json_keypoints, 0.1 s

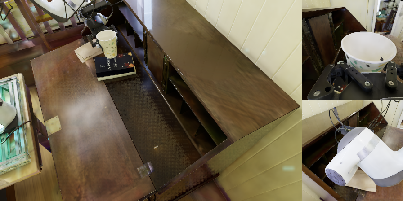R 576 42 141, 13 -96 -25, -99 -13 -4, 75. Camera 435 -695 778, 24 50 -84, 90 -43 0
{"arm": {"points": [559.5, 156.8, 170.5, 622.6, 47.7, 142.3, 528.4, 35.5, 139.0]}}

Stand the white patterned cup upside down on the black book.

{"arm": {"points": [562.1, 143.5, 181.3, 618.9, 27.7, 177.3, 536.4, 27.7, 130.5]}}
